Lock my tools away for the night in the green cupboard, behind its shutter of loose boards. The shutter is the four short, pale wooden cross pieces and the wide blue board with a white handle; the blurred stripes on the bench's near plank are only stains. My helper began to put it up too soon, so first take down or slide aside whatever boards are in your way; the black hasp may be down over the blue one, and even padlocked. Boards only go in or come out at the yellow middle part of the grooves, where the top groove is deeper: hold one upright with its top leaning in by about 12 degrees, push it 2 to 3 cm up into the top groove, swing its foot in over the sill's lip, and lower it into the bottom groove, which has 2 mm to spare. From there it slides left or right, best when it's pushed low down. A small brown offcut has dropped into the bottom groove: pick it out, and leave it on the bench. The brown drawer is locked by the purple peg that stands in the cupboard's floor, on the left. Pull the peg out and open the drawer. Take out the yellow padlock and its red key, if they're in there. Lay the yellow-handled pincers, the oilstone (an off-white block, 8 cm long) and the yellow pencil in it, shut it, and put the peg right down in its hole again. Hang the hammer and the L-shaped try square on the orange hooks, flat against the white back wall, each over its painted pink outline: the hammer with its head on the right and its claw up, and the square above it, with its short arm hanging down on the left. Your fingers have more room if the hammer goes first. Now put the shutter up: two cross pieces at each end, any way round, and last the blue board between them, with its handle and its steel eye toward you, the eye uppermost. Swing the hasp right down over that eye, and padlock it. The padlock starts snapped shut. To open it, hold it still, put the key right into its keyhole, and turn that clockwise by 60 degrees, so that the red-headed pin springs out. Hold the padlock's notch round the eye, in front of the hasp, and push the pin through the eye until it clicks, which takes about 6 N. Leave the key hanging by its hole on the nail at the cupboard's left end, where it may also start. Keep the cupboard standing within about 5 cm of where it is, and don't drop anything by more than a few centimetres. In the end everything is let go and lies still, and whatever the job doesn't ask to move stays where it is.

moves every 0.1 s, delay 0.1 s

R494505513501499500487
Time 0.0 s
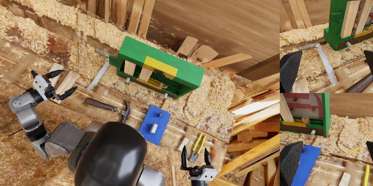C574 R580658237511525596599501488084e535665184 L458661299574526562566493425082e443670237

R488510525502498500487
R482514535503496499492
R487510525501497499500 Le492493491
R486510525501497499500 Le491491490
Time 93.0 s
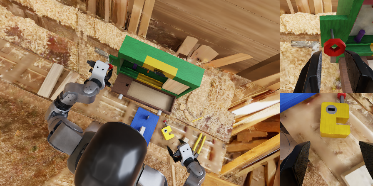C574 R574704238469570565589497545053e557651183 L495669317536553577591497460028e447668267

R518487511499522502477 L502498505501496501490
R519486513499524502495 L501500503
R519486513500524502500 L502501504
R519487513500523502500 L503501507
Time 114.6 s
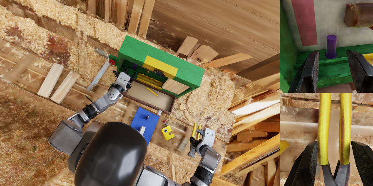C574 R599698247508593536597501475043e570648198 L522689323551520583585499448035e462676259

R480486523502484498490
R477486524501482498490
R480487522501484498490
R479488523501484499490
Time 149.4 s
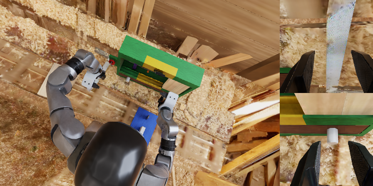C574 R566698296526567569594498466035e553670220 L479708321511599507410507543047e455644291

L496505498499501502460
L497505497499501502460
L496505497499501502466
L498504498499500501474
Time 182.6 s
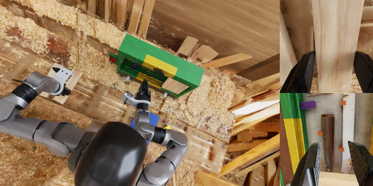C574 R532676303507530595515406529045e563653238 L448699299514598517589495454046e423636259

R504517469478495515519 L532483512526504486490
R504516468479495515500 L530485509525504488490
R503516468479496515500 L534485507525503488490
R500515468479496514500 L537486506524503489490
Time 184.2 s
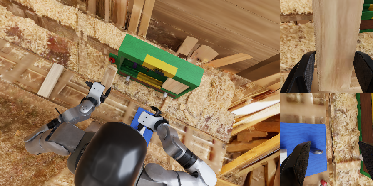C574 R537688270472581551540462583063e576638213 L495690303542548577588498453046e438667243

R499509477487499508500 L536496497507498497490
R501510473485499508500 L546492498509498495490
R500507479489499507500 L533494496506499497490
R500507479489500507500 L534494496506499496490
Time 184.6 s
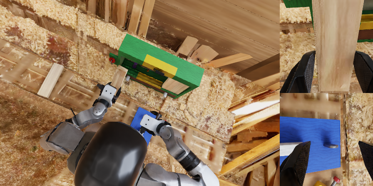C574 R537690264465585540540475588063e576636210 L506689304540541582590500456046e448673245

R499508476487500508500 L537493498507498495490
R500509473485500509500 L544491498508498494490
R499507478488500507500 L535493496506499496490
R499507480489500506500 L530493496506500496490
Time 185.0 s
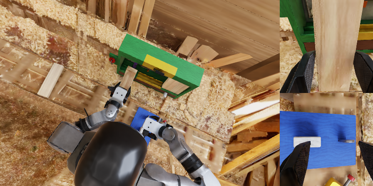C574 R538691258458586530540488591063e576634208 L517689305538534586591501460046e457676247

R499507481490500506500 L528492497506500496490
R500507481490500506500 L528491497505500496490
R500505483491501505500 L524491496504500496490
R499505485492501504500 L520491496504500496490
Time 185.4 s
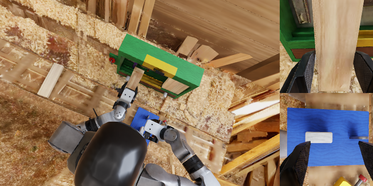C574 R537692254454586523539496592063e576633207 L523689305536530588592501461046e463678248

R500504487493501504500 L518491496504501496490
R500504488494501503500 L517490496504501496490
R500504489495501503500 L515490495503502496490
R499504489495501503500 L514489495503502496490
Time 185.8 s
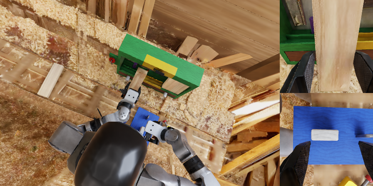C574 R538693252452586519539501592063e576633207 L527689305535527590593502463046e467678249

R499503491495502502500e500500498 L512489495502502496490e506500500
R500503491495502502500 L513489496502501496490
R500503491495502502500 L513489496502501496490
R499502491495501503500 L514489496503502496490
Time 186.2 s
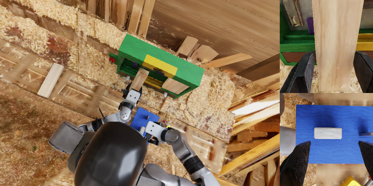C574 R537694251451585517539504592063e576633206 L529689305535527590593502464046e468678249

R500502493496501502500 L511489496503502496490
R500502493497501502500 L510489495502502496490
R499502494497502502500 L510489495502502496490
R500502494497502501500 L510489495502502496490
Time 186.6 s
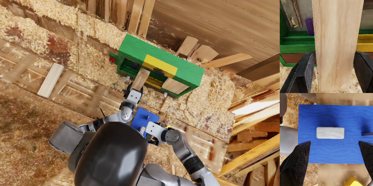C574 R537694250450585516538505592063e576633206 L529689306534526590593502464046e470678249

R500502494497502501500 L509489495502502496490
R500502495497502501500 L509489495502502496490
R499501496 L507491496501502496490
R500500497 L504494498501501497490
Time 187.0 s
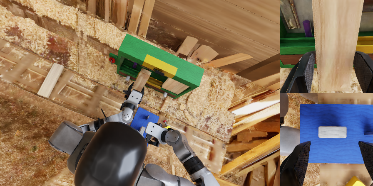C574 R537694250450585515539507592063e576633206 L531687305536524590593501463046e470678249

R500500498 L502496499
L501499499
hold
hold
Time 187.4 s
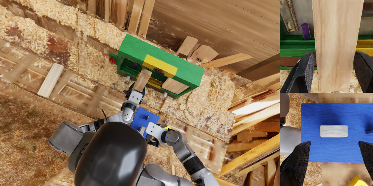C574 R537694249450585514540508591063e576633206 L532686304537523590593499462046e471678250

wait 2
L502500506
L504500511501500500490
L503501510
L501503510501500500490
L502502510
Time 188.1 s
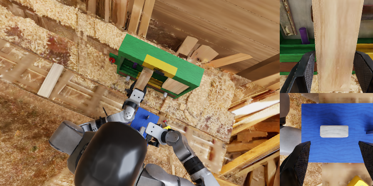C574 R537694249450585514540508591063e576633206 L533686307537521590592500462046e472677251

L502501511
L500502509
L500502507500499499490
L500502507
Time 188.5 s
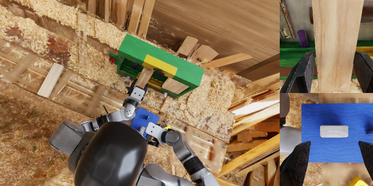C574 R537694249450585514540508591063e576633206 L534686309538520590592500461046e473677253

L501501507
L501501508
L501501508500500500490
L500501507
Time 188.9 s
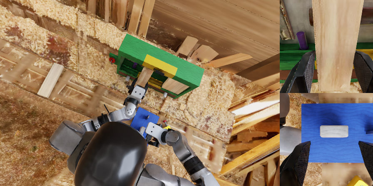C574 R537694249450585514540508591063e576633206 L535686311538519590592500461046e474677254

L499501505
L498501504
L498501503
L498500503
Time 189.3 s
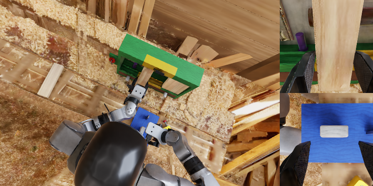C574 R537694249450585514540508591063e576633206 L535686312538519590592500461046e474677254

L498500503
L499500502
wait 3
L500498501501500500490
L500496502
L500494502
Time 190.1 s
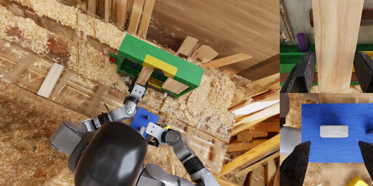C574 R537694249450585514540508591063e576633206 L535686312538519591592500461046e474677255

L501493502501499499490
L501492501
L500493500
L500492500
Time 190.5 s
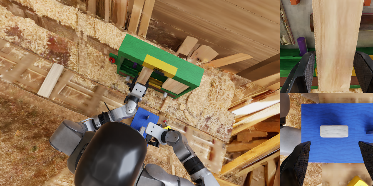C574 R537694249450585514540508591063e576633206 L535684313538518591592500461046e474677255

L500490501501500499490
L500490502
L501489502
L501490502
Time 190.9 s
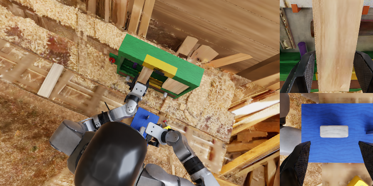C574 R537694249450585514540508591063e576633206 L536681313539517591592500461046e474677256

L500490502
L500494501
L500496501
L500498502502499499490
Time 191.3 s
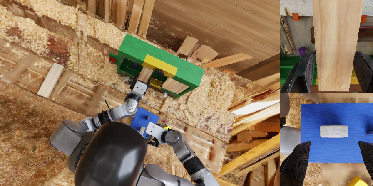C574 R537694249450585514540508591063e576633206 L536679314538517591592500461046e475676257

L500497502503499499490
L501496503504499498490
L501496503504500499490
L502496505508500497490
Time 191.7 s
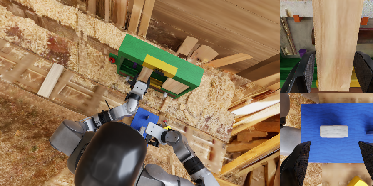C574 R537694249450585514540508591063e576633206 L536678315538514591592499462046e475676257

L503497507511500496490
L504497508513500495490
L505498508514500495490
L503498504509501497490
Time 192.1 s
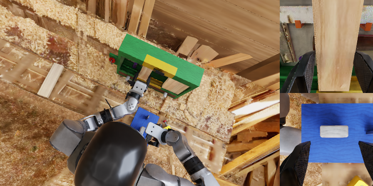C574 R537694249450585514540508591063e576633206 L537678318537500593593500463046e476676259

L502499501505501499490
L501498499
hold
L501503499
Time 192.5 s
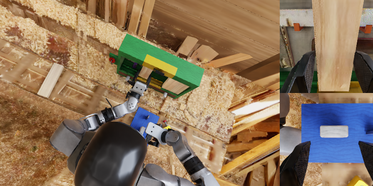C574 R537694249450585514540508591063e576633206 L537678319538497593593500462046e477675260

L501505499
L501507499
L502505499
L502504499
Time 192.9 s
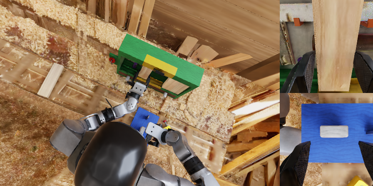C574 R537694249450585514540508591063e576633206 L537680319538496593593500462046e477675260

L502504499
L502504499
L502506499
L502508499
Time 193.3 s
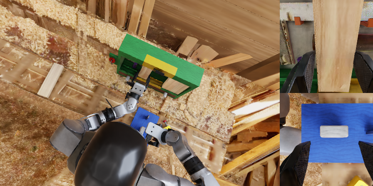C574 R537694249450585514540508591063e576633206 L537680319537494593593499463046e478675260

L502508499
L503507499
L502507499498501502490
hold
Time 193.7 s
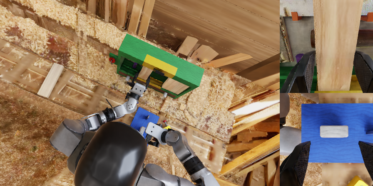C574 R537694249450585514540508591063e576633206 L537682319538495592592500462046e478675260

hold
hold
hold
L491501503
L483501507
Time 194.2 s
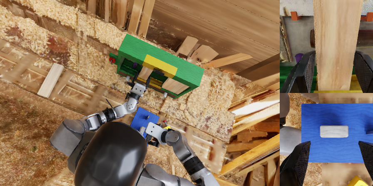C574 R537694249450585514540508591063e576633206 L537682319539495592592500461046e477675260

L477500509
L474500511
L474499510
L474499511
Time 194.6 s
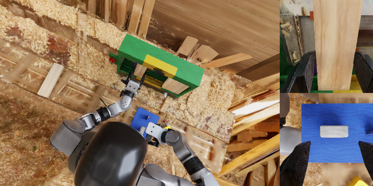C574 R537694249450585514540508591063e576633206 L529682322539495592592500461046e471676260

L474499511
L474499511
L482499508
L491499504
